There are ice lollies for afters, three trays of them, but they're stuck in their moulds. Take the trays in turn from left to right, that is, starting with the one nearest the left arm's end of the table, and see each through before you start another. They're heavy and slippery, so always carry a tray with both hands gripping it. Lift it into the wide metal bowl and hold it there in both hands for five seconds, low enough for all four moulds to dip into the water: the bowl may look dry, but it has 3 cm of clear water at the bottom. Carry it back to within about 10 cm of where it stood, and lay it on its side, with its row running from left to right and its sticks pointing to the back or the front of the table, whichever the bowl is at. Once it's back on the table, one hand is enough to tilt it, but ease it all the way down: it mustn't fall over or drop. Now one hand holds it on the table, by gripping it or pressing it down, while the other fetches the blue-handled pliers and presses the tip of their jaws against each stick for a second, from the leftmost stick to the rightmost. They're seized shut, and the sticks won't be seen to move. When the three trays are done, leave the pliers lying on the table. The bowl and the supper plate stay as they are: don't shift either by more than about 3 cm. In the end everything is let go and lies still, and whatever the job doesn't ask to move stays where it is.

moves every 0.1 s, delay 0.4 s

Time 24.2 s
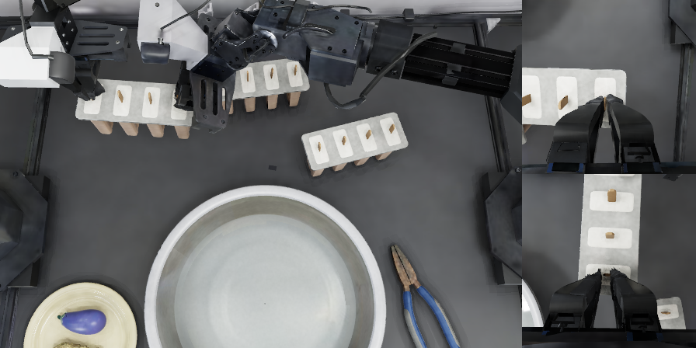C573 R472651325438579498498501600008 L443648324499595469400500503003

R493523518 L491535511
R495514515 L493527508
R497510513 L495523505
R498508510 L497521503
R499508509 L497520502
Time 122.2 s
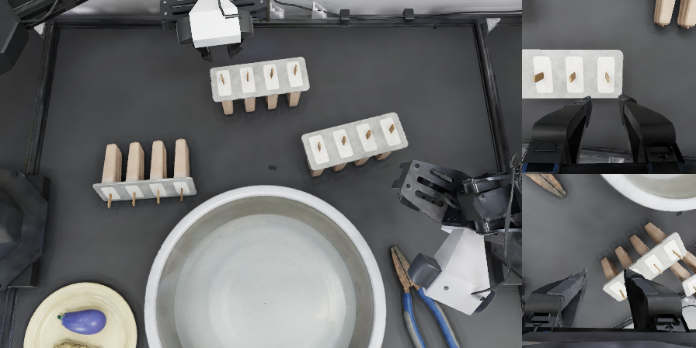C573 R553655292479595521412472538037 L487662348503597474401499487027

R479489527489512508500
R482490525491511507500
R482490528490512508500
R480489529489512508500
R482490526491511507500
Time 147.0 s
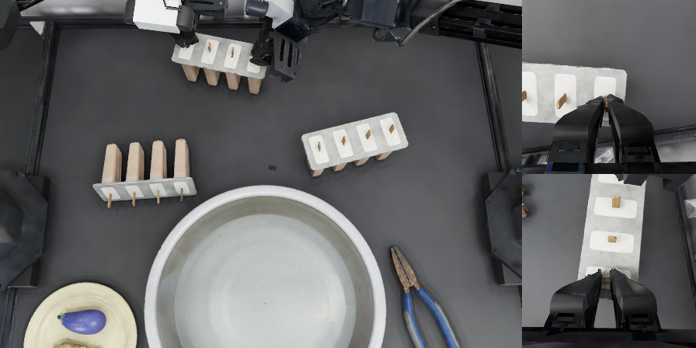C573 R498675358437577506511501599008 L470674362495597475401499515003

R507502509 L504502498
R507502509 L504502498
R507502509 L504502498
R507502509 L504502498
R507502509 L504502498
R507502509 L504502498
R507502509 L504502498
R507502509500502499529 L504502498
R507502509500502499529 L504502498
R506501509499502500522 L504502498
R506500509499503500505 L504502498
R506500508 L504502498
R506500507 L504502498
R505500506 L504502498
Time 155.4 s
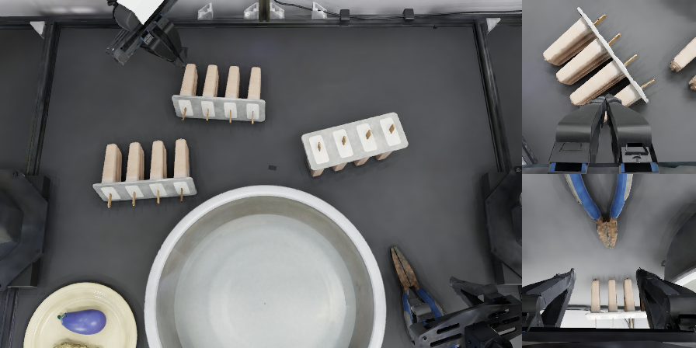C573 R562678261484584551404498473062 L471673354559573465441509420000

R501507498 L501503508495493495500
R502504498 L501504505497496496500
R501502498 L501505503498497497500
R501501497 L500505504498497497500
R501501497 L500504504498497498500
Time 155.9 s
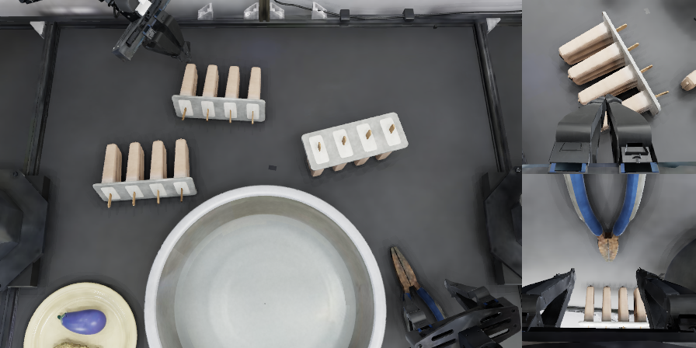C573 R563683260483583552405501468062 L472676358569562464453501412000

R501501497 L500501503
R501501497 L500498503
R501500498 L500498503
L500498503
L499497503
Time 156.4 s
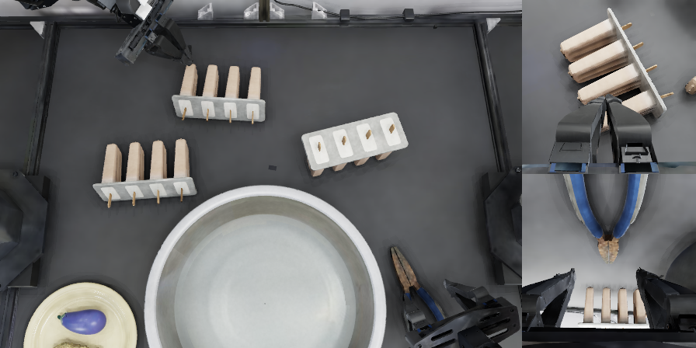C573 R563684260483583553405501467062 L472679358572559464456498410000

L499497502
L500497502
L500498501
L501498500
L501498500
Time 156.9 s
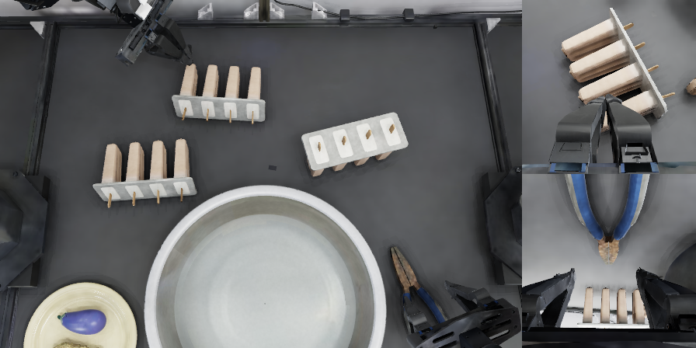C573 R563684259482583553406501467062 L472679359573559464457498410000

hold
L500498501
hold
R500509502 L499506501
R501518504 L498513502
R502525506 L498518502
R502526507 L498522501
R501525506 L498518500
R501525504 L499516500
R501518499 L498514499
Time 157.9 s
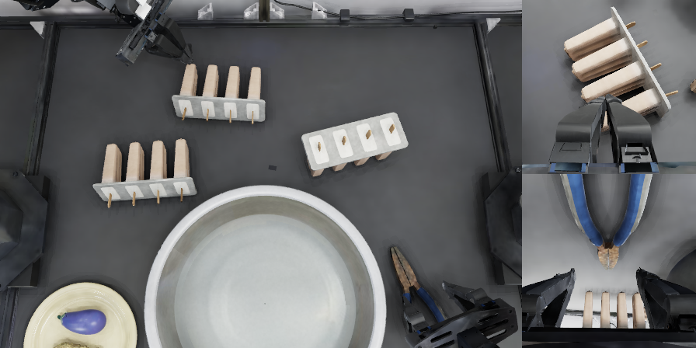C573 R563687260482583552406500467062 L472680359573558465457500410000

R502512494 L497513498
R503505490 L497512497
R503502484 L497511498
R502500486 L498508498
R501500489 L498507499
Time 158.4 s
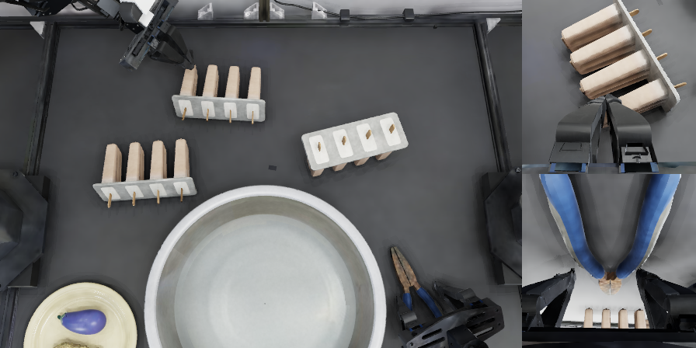C573 R564697260482583552406501467062 L472685360573558465457500410000

R499500493 L498506499
R499500497 L498506499
R498500498 L498506499
R499500499 L499505499
R499500499500500500460 L499505498
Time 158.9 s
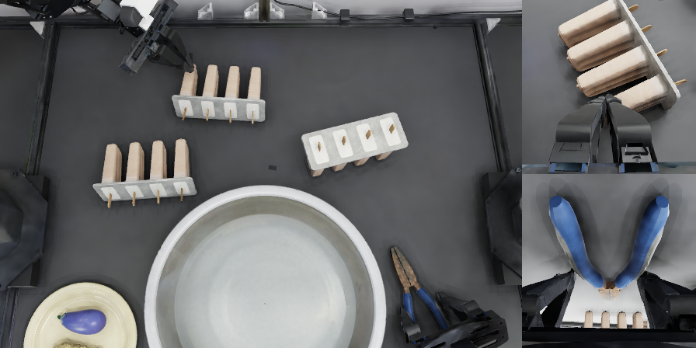C573 R565698256482583553406501466062 L472687359573558465457500410000

R499500499500500500460 L498504499
R499500500500500500460 L499504498
R499500499500500500460 L499504498
R499500499500500500460 L499504498
R499495500 L499504498
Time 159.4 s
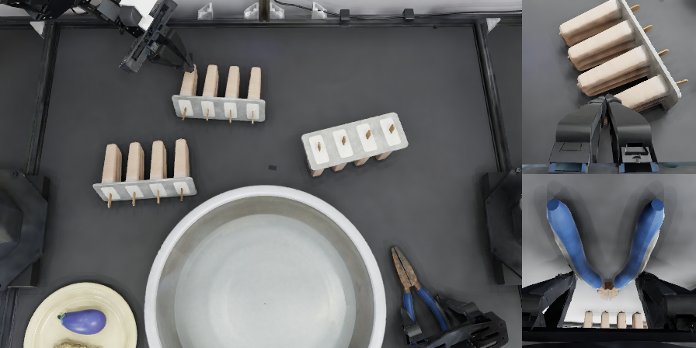C573 R565698255482583553406501466058 L472687359574557465458500409000

R500490500 L499504498
R499480500 L499503499
R498474499 L499504498
R498474499 L499504498
R498477499 L499504498
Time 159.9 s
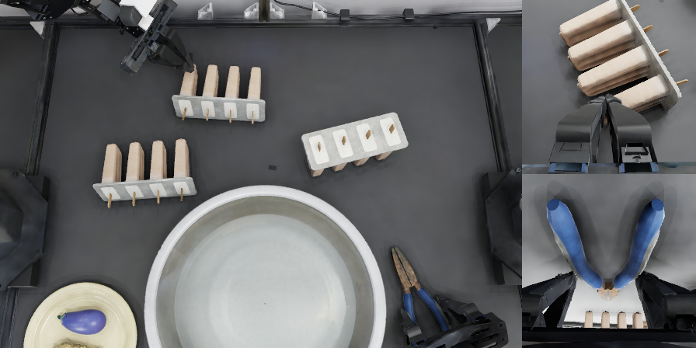C573 R565698255483583553406502467058 L472687359574557465458500409000

R498481499 L499503499
R498483499 L499504498
R498486499 L499504498
R498487499 L499504498
R498487499 L499504498
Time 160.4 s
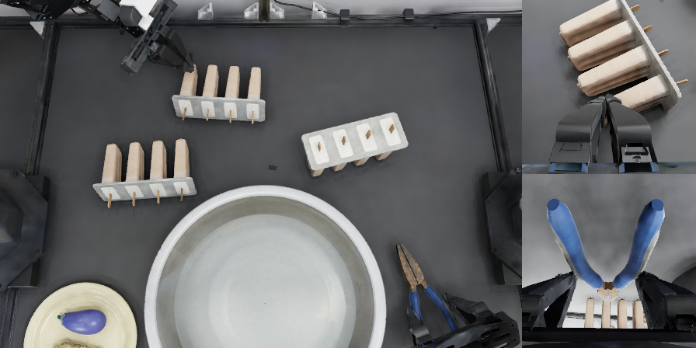C573 R565690255483583553406502467058 L472687359574557465458500409000

R498487500 L499503499
R498488499 L499504498
R498491499 L499504498
R498493499 L499504498
R498495499 L499504498
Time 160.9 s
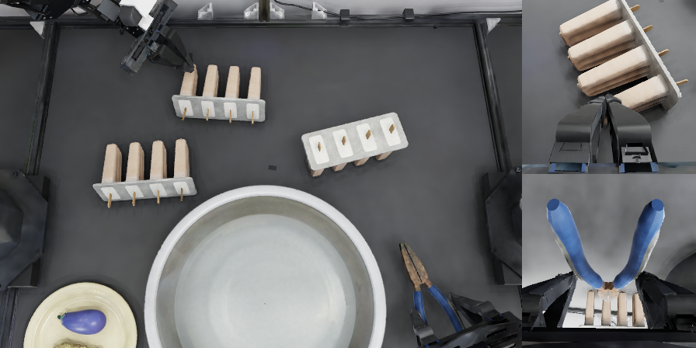C573 R565685255483583554406502467058 L472687359574557465458500409000

R498496499 L499504498
R498496499 L499504498
R498496499 L499504498
R498497499 L499504498
R499498500 L499503499
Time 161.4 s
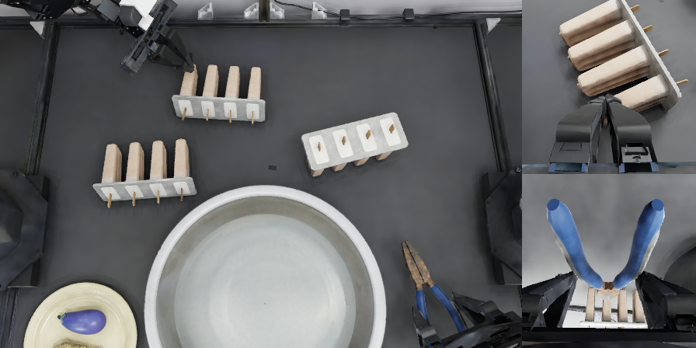C573 R565683255483583553406502467058 L472687359574557465458500409000

L499504498
L499504498
L499503499
L499503499
L499504498
R496491503 L499504498
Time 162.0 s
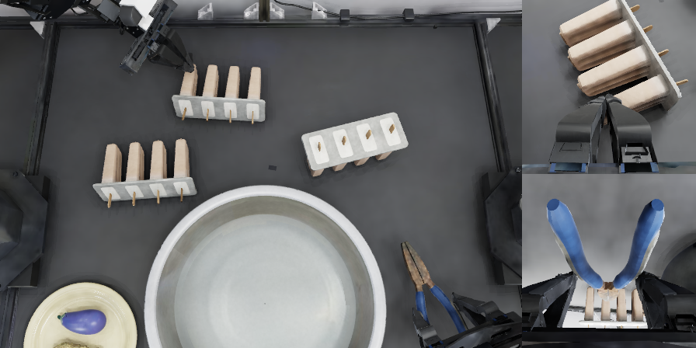C573 R565682255482583553406501466058 L472687359574557465458500409000

R493482506 L499504498
R485465512 L499504498
R480453517 L499504498
R474446522 L499503499
R471445525 L499503499
R467448528 L499504498
R464450529499502502490 L499504498
R464459529494507505490 L499504498
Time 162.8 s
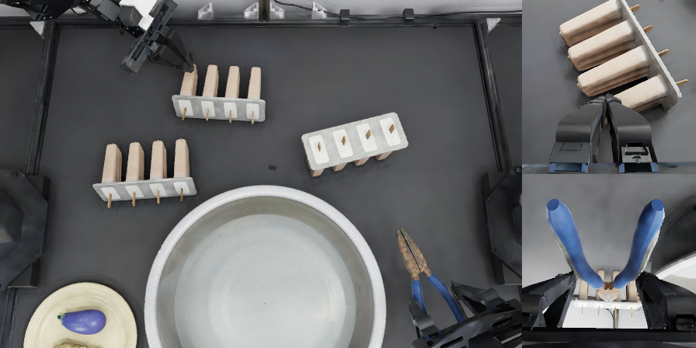C573 R560670259482583553406502465058 L472687359574557465458500409000

R464465528489511509490 L499504498
R466473526486513510490 L499504498
R466478524486514511490 L499503499
R476486516489510508490 L499504498
R476488515489510508490 L499504498
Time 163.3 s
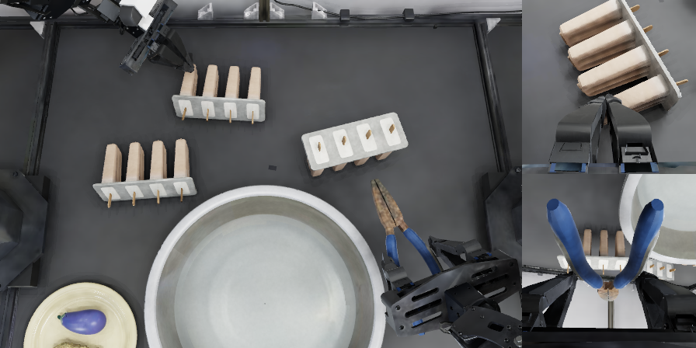C573 R546649272482585550405498469058 L472687359574557465458500409000

R472488517487511509490 L499504498
R477490513490508507490 L499504498
R475492516490510508490 L499504498
R472494516488511509490 L499504498
R466492520485513511490 L499504498
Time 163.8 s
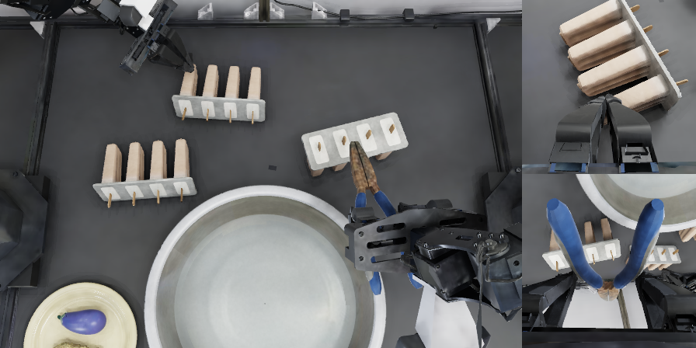C573 R535641282479590538402482488058 L472687359574557465458500409000

R465491525484515511490 L499504498
R465491523484515511490 L499504498
R466491521484515512490 L499503499
R466491521484515512490 L499503499
R465491521483515512490 L499504498
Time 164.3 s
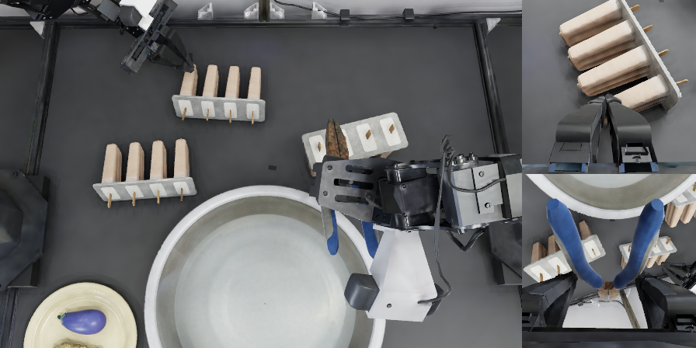C573 R524637291473593527405470509058 L472687359574557465458500409000

R465490521483516512490 L499504498
R466489521483516512490 L499503499
R466490521483516513490 L499504498
R466489521483516513490 L499504498
R465490522483516513490 L499503499
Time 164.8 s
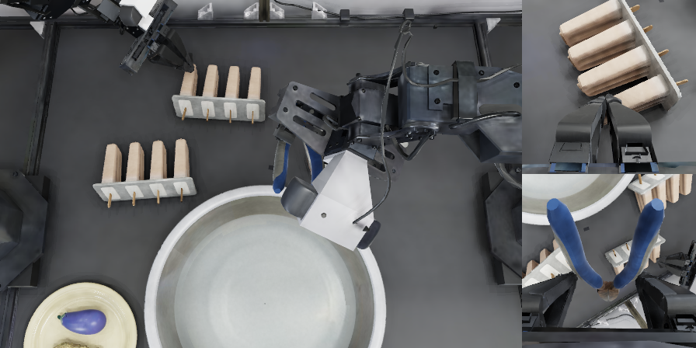C573 R512634302463592513415461536058 L472687359574557465458500409000

R465490522483516513490 L499504498
R464492523484516513490 L499504498
R464493524484516513490 L499504498
R464495524483516513490 L499504498
R465497524483516514490 L499503499
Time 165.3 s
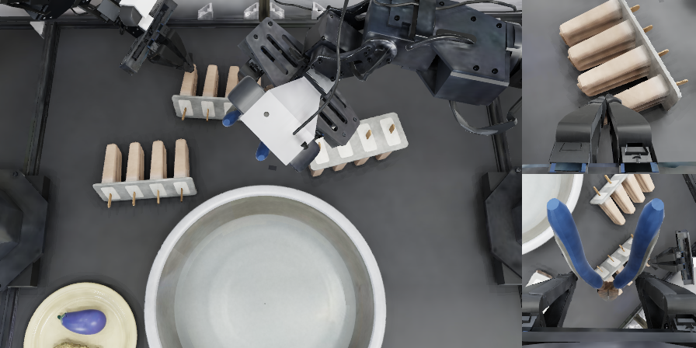C573 R500631313451587502433461563058 L472687359574557465458500409000

R465501524483516514490 L499504498
R465504524484516514490 L499504498
R467510523484516514490 L499504498
R469515522483516514490 L499504498
R472520519483516514490 L499504498
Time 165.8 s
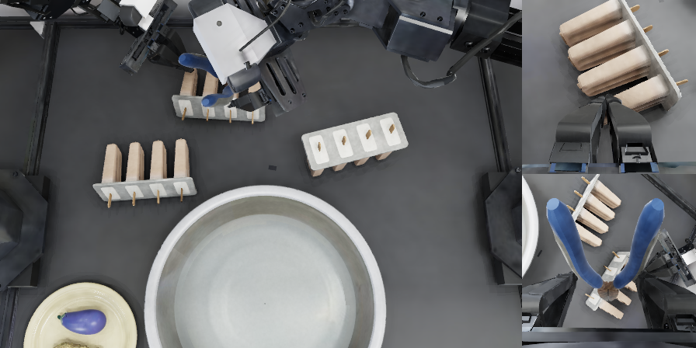C573 R487632323438579496455469584058 L472687359574557465458500409000

R476526518484516512490 L499503499
R483520512488512509490 L499503499
R486517510490510508490 L499504498
R488516509491509507490 L499504498
R489515510491509507490 L499504498
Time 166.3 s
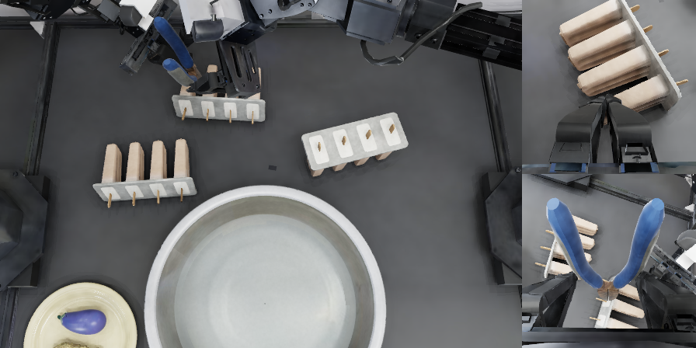C573 R475641333425566495479483596058 L472687359574557465458500409000

R491513510492508506490 L499503499
R493508508493507505490 L499504498
R495506506495506504490 L499504498
R496504504497504503490 L499504498
R497506504497504502490 L499503499
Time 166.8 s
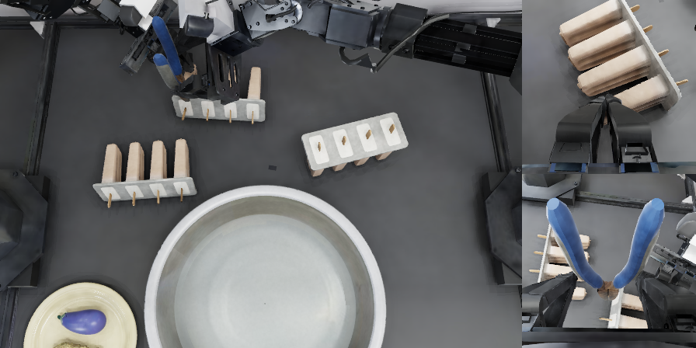C573 R470650336419558496492494599058 L472687359574557465458500409000

R498505503497504503490 L499503499
R498505503497503503490 L499504498
R498505503497503503490 L499504498
R498502503497503502490 L499504498
R499500503498503501490 L499503499
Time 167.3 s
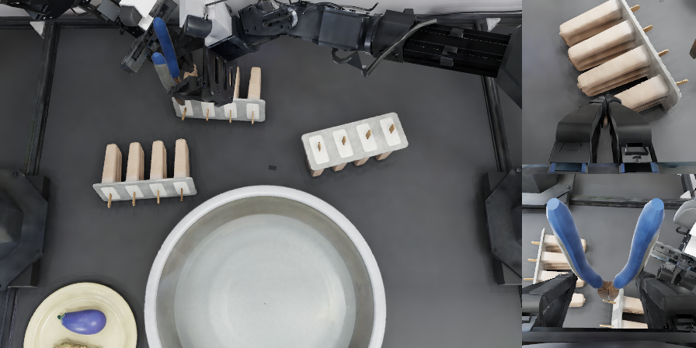C573 R468654338417556498496499600058 L472687359574557465458500409000

R500497503499503501490 L499504498
R500496503499503502490 L499504498
R499496502498502502490 L499504498
R499495502498502502490 L499503499
R500495502 L499504498
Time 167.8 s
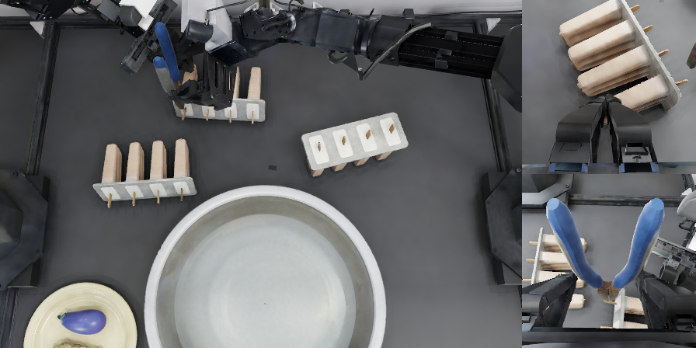C573 R468657338416555498497500600058 L472687359574557465458500409000

R500496502 L499504498
R500497501 L499504498
R500497501 L499504498
R500498499 L499504498
R500498499 L499504498
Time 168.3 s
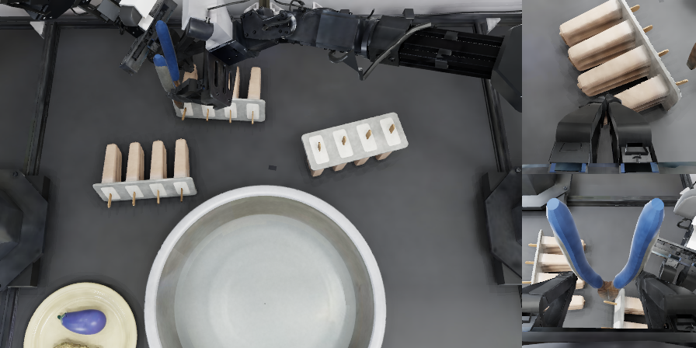C573 R467657339416554498499501600058 L472687359574557465458500409000

R500497500 L499503499
R500498499 L499504498
R500497500 L499504498
R500498499 L499504498
R500498499 L499504498
L499504498
L499504498
L499503499
L499504498
L499503499
L499504498
L499504498
L499504498
L499504498
L499503499
L499503499
R500501501 L499504498
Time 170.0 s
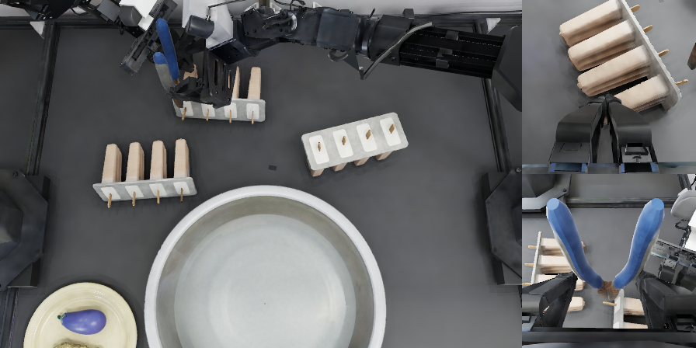C573 R467657339416554499499502600058 L472687359574557465458500409000

R499503499 L499504498
R499506500 L499503499
R500511500 L499504498
R500514500 L499504498
R500516500 L499503499
R500517500 L499504498
R500517500 L499504498
R500520500 L499503499
R500523500 L499503499
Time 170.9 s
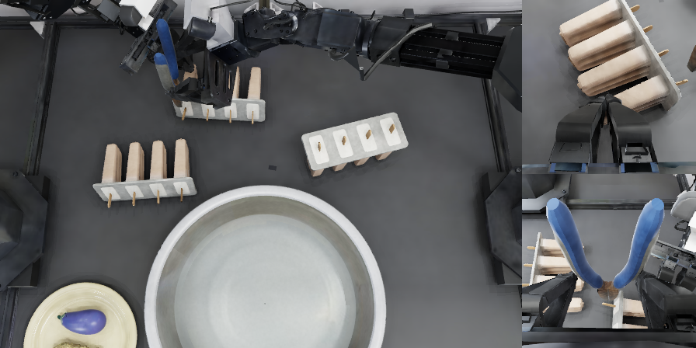C573 R467657339415552499499501600058 L472687359574557465458500409000

R500522500 L499504498
R500519500 L499504498
R501517500 L499503499
R501516500 L499503499
R501516500 L499504498
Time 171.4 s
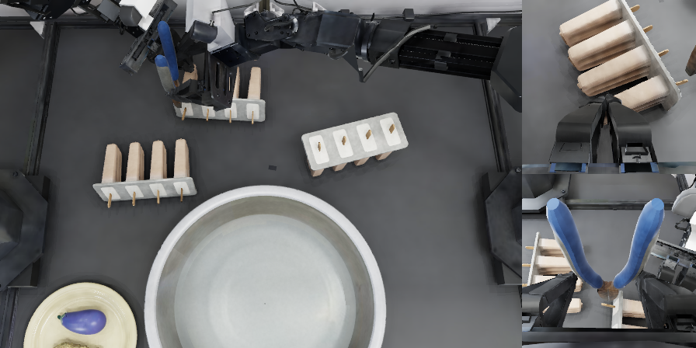C573 R467658339414552499499500600058 L472687359574557465458500409000

R500512500 L499504498
R500507499 L499504498
R500503500 L499503499
L499503499
L499504498
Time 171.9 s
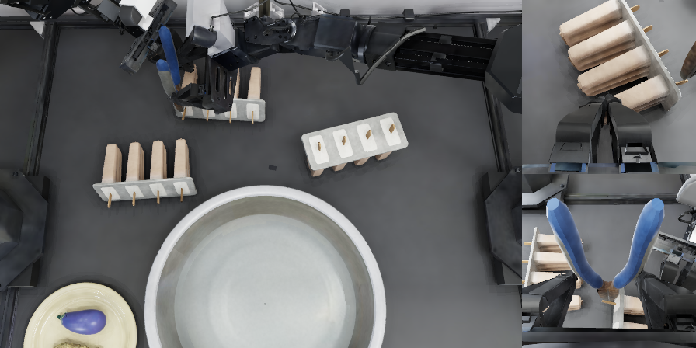C573 R467661339415553499500501600058 L472687359574557465458500409000

L499504498
L499503499
L499503499
L499504498
R501503500 L499504498
R501505499 L499504498
R501506499 L499503499
R500506500 L499504498
R501506499 L499504498
R503507499 L499503499
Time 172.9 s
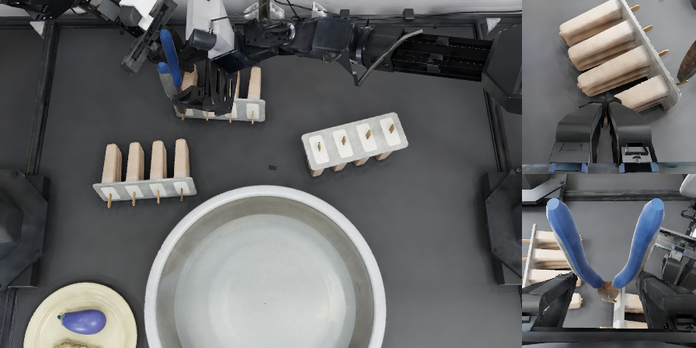C573 R467663339415553499500502600058 L472687359574557465458500409000

R503506499 L499503499
R503506498 L499504498
R503505498 L499504498
R503505498 L499504498
R503506498 L499504498
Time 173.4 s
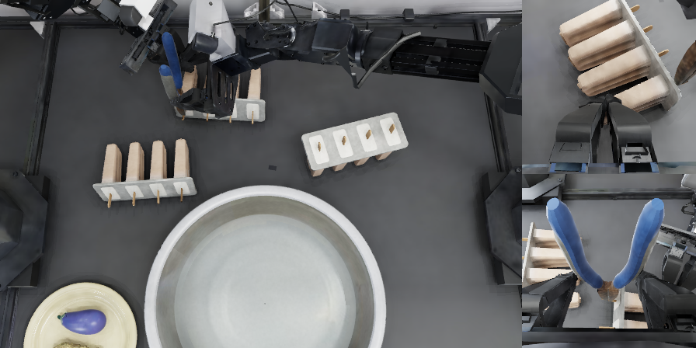C573 R468665339415553499500502600058 L472687359574557465458500409000

R503506498 L499504498
R502505499 L499503499
R502505499 L499504498
R501504499 L499504498
R501504499 L499504498
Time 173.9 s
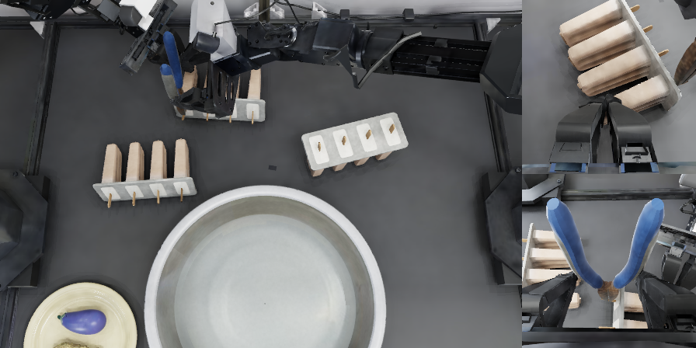C573 R468665339415552500501502600058 L472687359574557465458500409000

R501503499 L499504498
R501503499 L499504498
R501503499 L499503499
R500502499 L499503499
R500503500 L499504498
R500503499 L499504498
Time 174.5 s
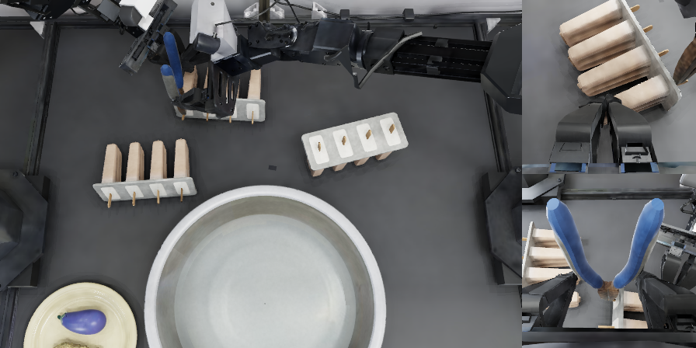C573 R468665339415552500500501600058 L472687359574557465458500409000

L499504498
R500503499 L499503499
L499503499
L499504498
L499504498
L499504498
R496492501 L499503498
R492481503 L499503499
R494474502 L499503499
R495464501 L499504498
R500454502503500504490 L499504498
R505447501503500506490 L499503499
R510447501503501508490 L499503499
R515457502502501507490 L499504498
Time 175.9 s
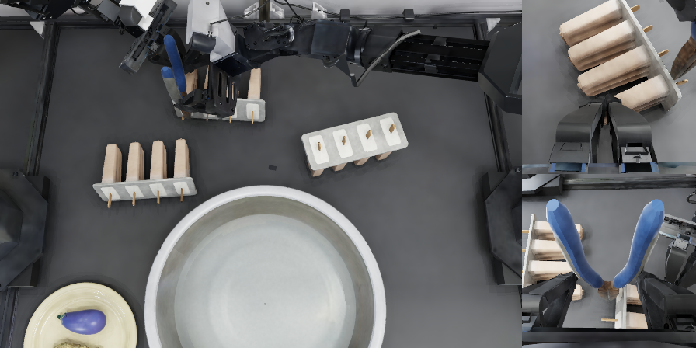C573 R469666339418558497500504600058 L472687359574557465458499409000

R515469504502502507490 L499504498
R515476505501502506490 L499503499
R510479506501503506490 L499503499
R505483505501503506490 L499503498
R500484505502502507490 L499504498
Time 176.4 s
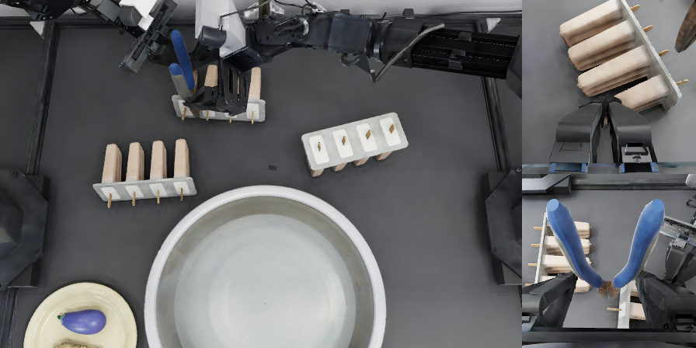C573 R474660336419558496497503600058 L472687359574557465458499409000

R497485505501502507490 L499503499
R496484506501503506490 L499503499
R496485506501503505490 L499504498
R496488507501502504490 L499504498
R496489506501502504490 L499503499
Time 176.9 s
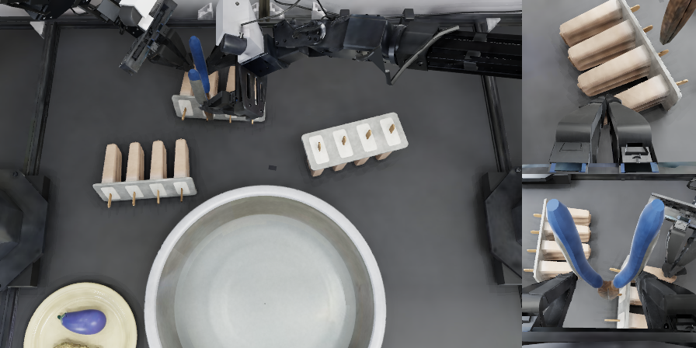C573 R479663336418558496497502600058 L472687359574557465458499409000

R495490505500502504490 L499504498
R496492506500502504490 L499504498
R496492506500502504490 L499503498
R496491505500502504490 L499503498
R496490506500502503490 L499503499
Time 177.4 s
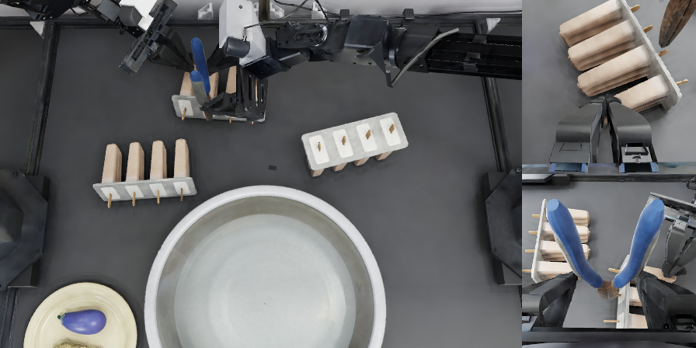C573 R479664337418557497498502600058 L472687359574557465458499409000

R495487506501502503490 L499503499
R495485506501502504490 L499504498
R495485506500502504490 L499503499
R495485505500502504490 L499503499
R496486505501501503490 L499504498
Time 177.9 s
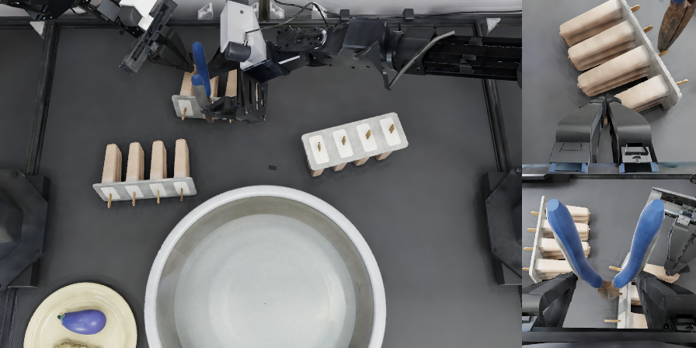C573 R479667336417556497498502600058 L472687359574557465458499409000

R496488504501501503490 L499504498
R496489503 L499504498
R497490502 L499503498
R498492501 L499503498
R499493499 L499503498
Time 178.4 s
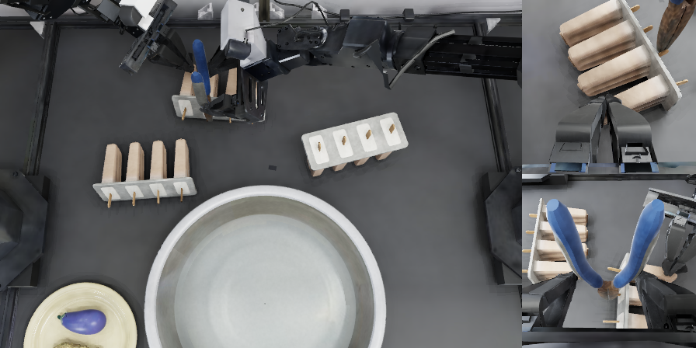C573 R479666337417556498499502600058 L472687359574557465458499409000

R500496500 L499504497
R499497499 L499503498
R500498500 L499503499
L499503499
L498504499
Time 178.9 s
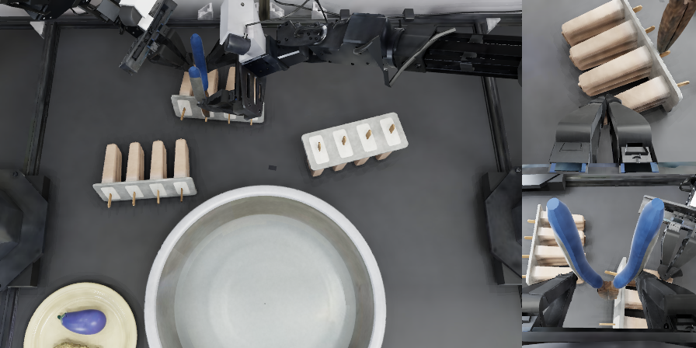C573 R478664338416554499500502600058 L472687360574557465458499409000

L499503498
L499503499
L499503499
R500496499 L499503499
R500493499 L499503499
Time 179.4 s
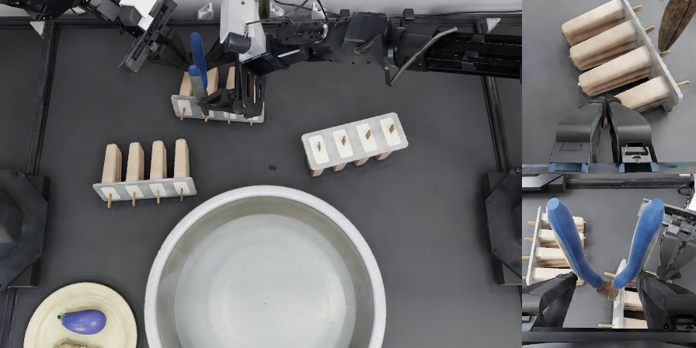C573 R478663338416554499500501600058 L472687360574557465458499409000

R499488499 L499503499
R498485500 L499503499
R497490499 L499504498
R496495499 L499503499
R497502499 L499503499
R498507498 L499503499
R498508498 L499503498
